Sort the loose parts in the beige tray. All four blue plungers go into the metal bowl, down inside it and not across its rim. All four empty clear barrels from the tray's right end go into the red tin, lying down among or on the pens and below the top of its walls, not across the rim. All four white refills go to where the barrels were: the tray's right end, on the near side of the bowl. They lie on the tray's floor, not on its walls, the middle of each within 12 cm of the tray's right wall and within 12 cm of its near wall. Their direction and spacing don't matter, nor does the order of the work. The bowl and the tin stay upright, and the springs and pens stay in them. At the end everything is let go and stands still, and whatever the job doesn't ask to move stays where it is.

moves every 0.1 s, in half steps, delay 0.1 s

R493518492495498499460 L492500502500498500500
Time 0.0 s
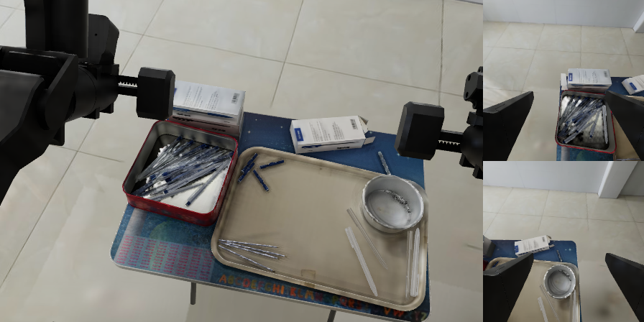C557 R572611337517563576598500479087 L458614360513566574598501481087

R485536486488494500460 L485500502500496500500
R470570471470486501460 L468500505500490500500
R461594460456478500468 L457500506500486500500
R454612453441470497490 L443500505500482500500
R453618451432466498495 L437498506500480500500
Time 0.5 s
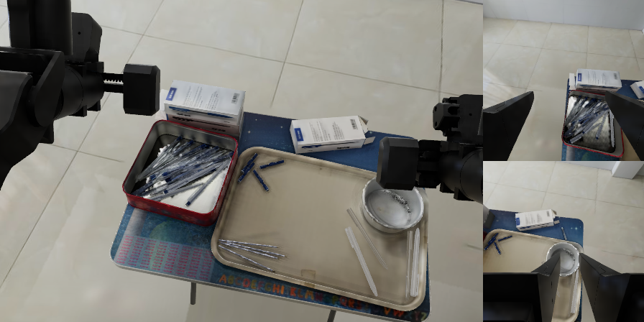C557 R564629330508583556600495494012 L450614362506566575600501491086

R453618451429466497505 L430500503500478500500
R454618453430466499500 L428498500500476500500
R460616458441470497500 L429500497500478500500
R466614462451476498500 L433498495500478500500
R475598473472486500500 L440500493500480500500
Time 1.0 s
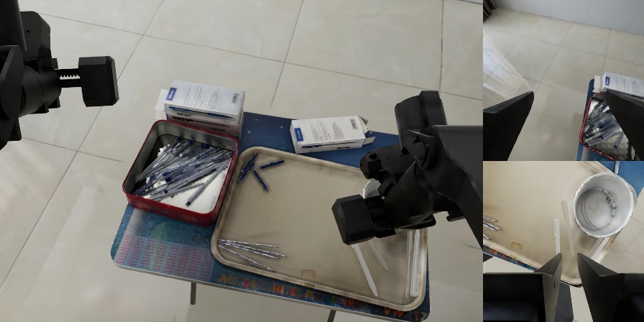C557 R553659318500600505597498524018 L432614362491566575599502511086

R483582482490496499500 L448500493500482500500
R492558493 L465500495500488500500
R496540498 L475500496500492500500
R498518501 L490500499
R499506498 L496500500
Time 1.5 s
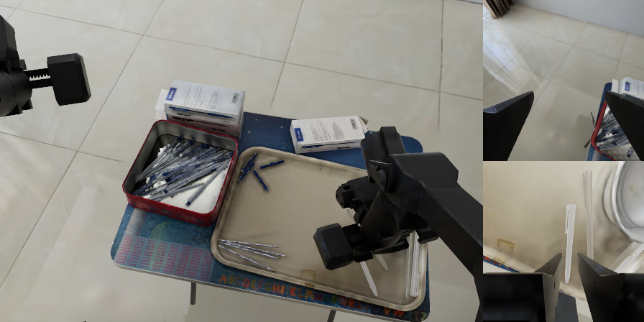C557 R551673316501600501597499525018 L423614360484566573598502520086

hold
hold
hold
hold
hold
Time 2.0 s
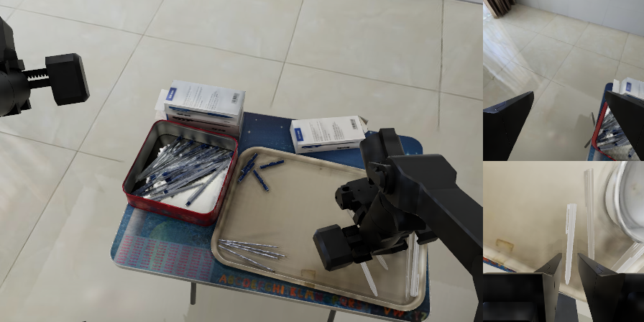C557 R551673316501600501597499526018 L423614360484566573598502520086

hold
hold
hold
hold
hold
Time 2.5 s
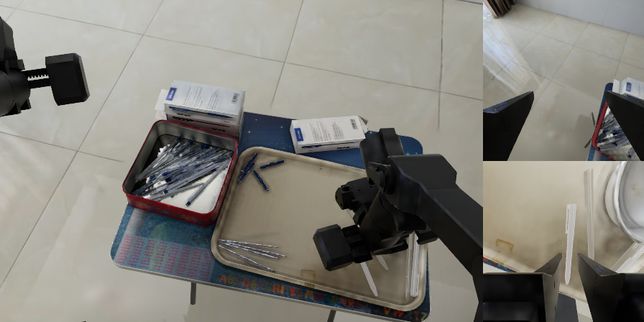C557 R551673316501600501597499526018 L423614360484566573598502520086

hold
hold
hold
hold
hold
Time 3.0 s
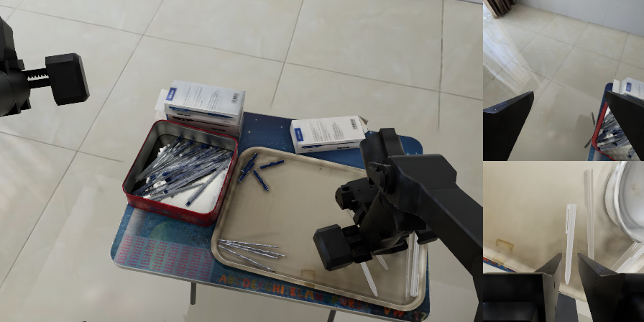C557 R551672316501600501597499526018 L423614360484566573598502520086

hold
hold
hold
hold
hold
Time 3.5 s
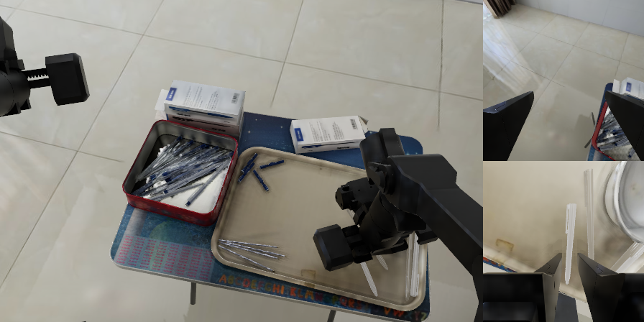C557 R551672316501600501597499526018 L423614360484566573598502520086

hold
hold
hold
hold
hold
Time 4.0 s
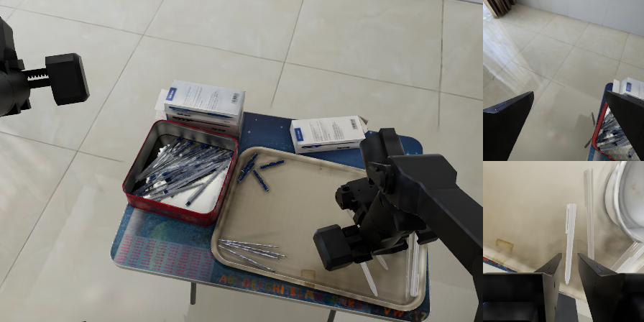C557 R551672316501600501597499526018 L423614360484566573598502520086

hold
hold
hold
R503504501
R502508499
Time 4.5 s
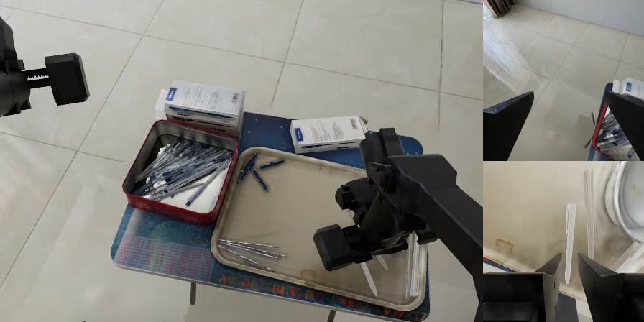C557 R551673316501600501597499526018 L423614360484566573598502520086

R500510500500502500500
R500510500
R500506500
R500508500
R501508502498502501500
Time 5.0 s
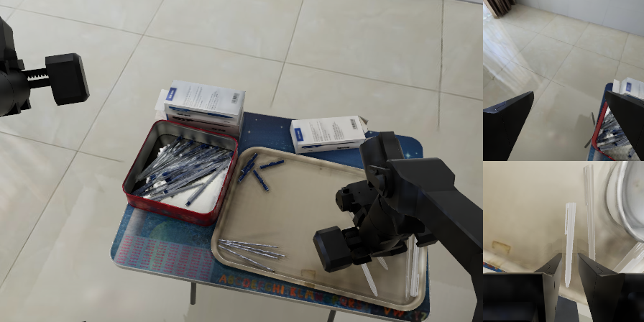C557 R551674316501600501597499524018 L423614360484566573598502520086

R502510499
R501510502500504500500
R500506500
R500506500
R500508500
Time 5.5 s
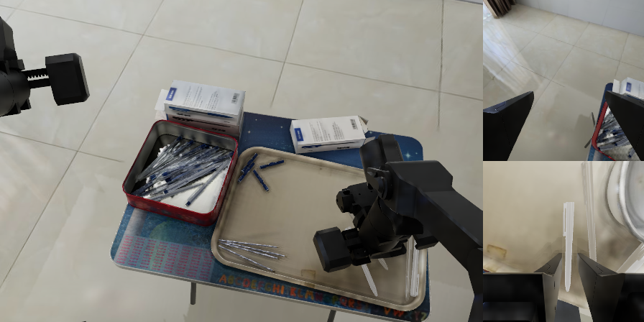C557 R551676316501600500598499522018 L423614360484566573598502520086

R500508500
R501508502
R501508502
R500506500
R500506500
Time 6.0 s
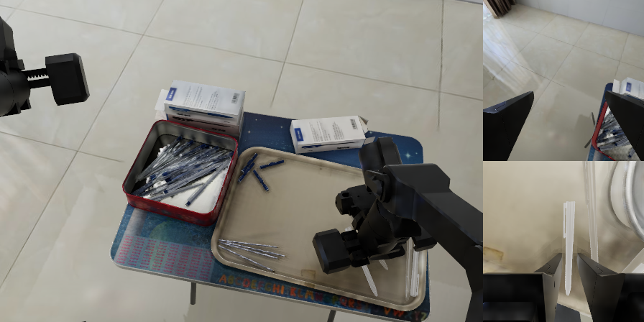C557 R551678316501600500598499522018 L423614360484566573598502520086

R500506500
R500508500
R500510500
R500508500
R500500500
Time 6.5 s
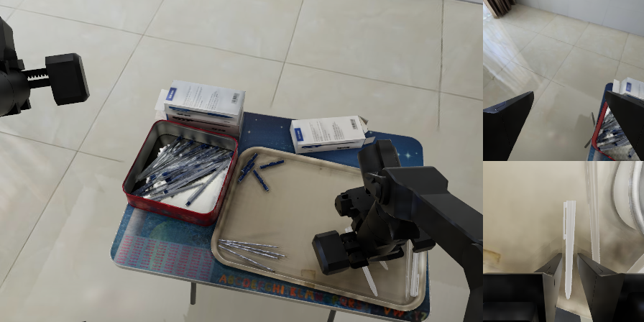C557 R551679316501600501598499522018 L423614360484566573598502520086

hold
R500498500
hold
hold
R499500503502500499482
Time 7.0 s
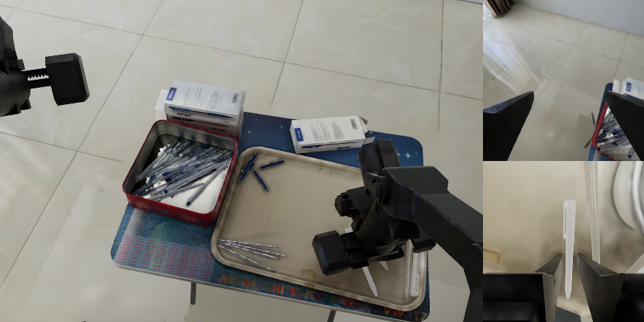C557 R551679315501600500598499522018 L423614360484566573598502520086

R499500503502500499482
R500500500500500500495
R500500500500500500495
R500500500500500500495
R500486500
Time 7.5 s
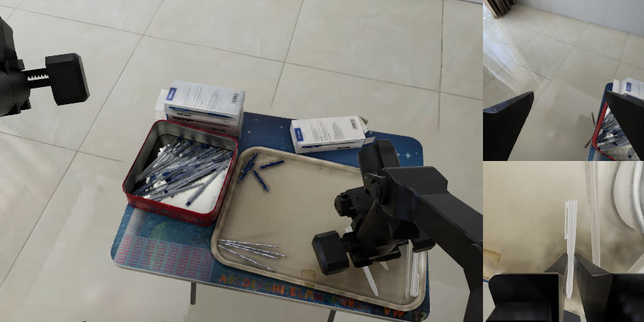C557 R551679316501600500598499522005 L423614360484566573598502520086

R500470500
R500460500
R500458500
R500474500
R500490500
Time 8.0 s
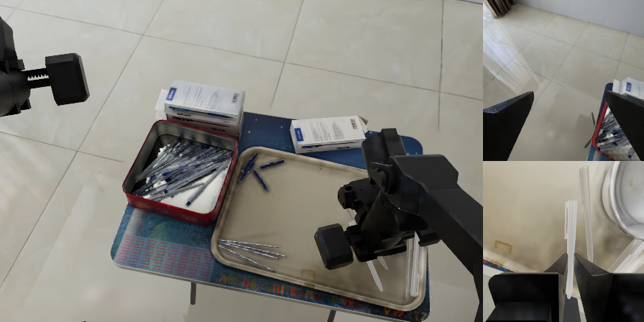C557 R551671315501600500598499522005 L423614360484566573598502520086

hold
hold
hold
hold
hold
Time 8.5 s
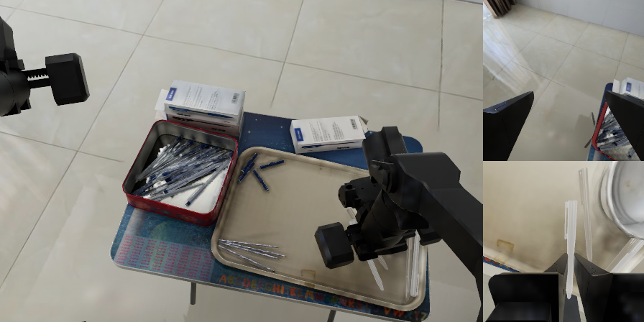C557 R551671315501600500598499522005 L423614360484566573598502520086

hold
R497480502
R493460504
R457454525502512503495
R420456546504524507495
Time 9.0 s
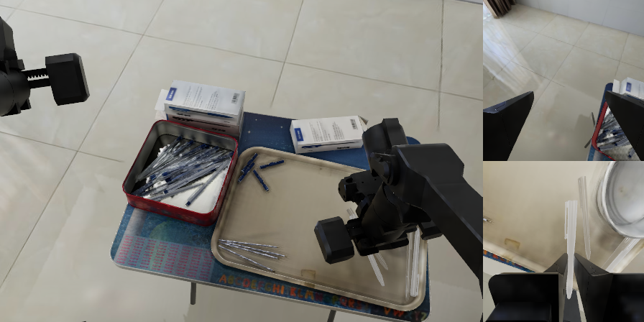C557 R549665317501600501598499520005 L423614360484566573598502520086

R393470562506536510495
R387482565504544511495
R385492569505550513495
R383496570506554515495
R383500570506554515495
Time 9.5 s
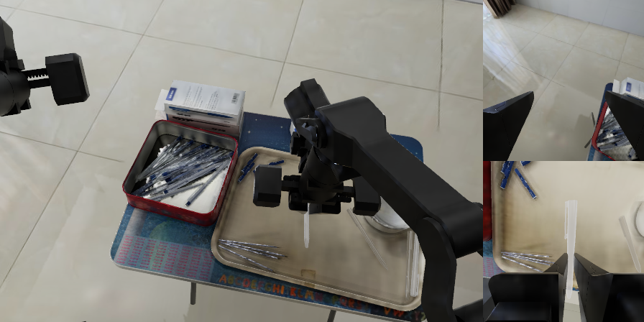C557 R521661334493599508598508482005 L423614360484566573598502520086

R381498571508552514495
R383498570505548513495
R385498569504546511495
R391504567504536507495
R395512565503526505495
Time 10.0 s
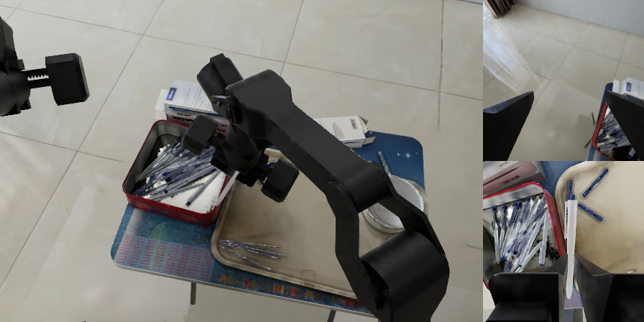C557 R494661350489598516583518448005 L423614360484566573598502520086

R429540541502512503495
R464564521
R492560509
R499544505
R500520500500500500514
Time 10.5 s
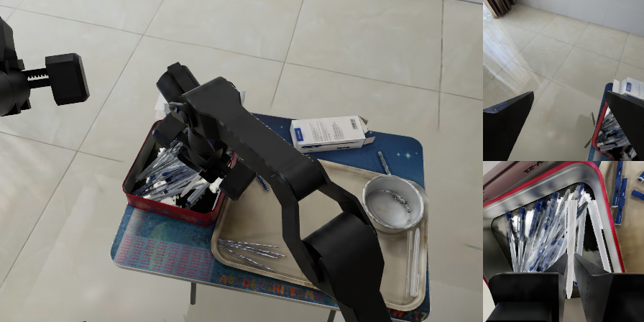C557 R482673357489598518578520441005 L423614360484566573598502520086

R500508500499500498512
R500502500497500499511
hold
hold
hold
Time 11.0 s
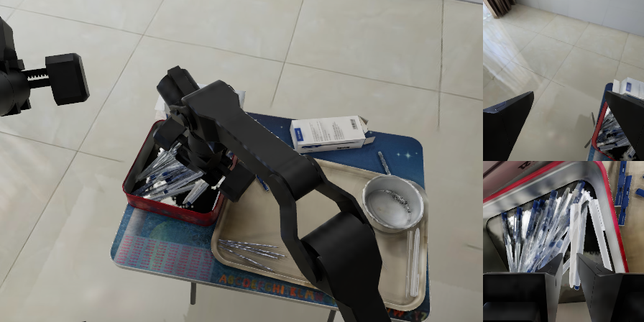C557 R482674357489598518578519441016 L423614360484566573598502520086

hold
hold
hold
hold
hold
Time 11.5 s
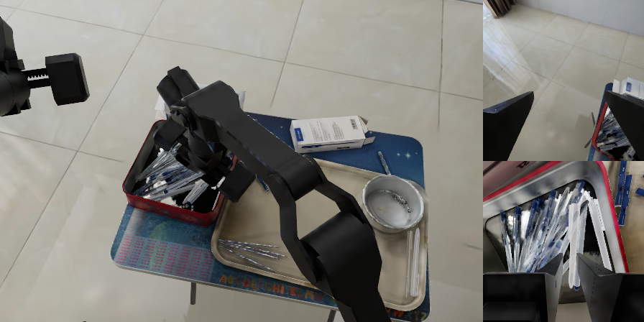C557 R482674357489598517578519441016 L423614360484566573598502520086

hold
hold
hold
hold
hold
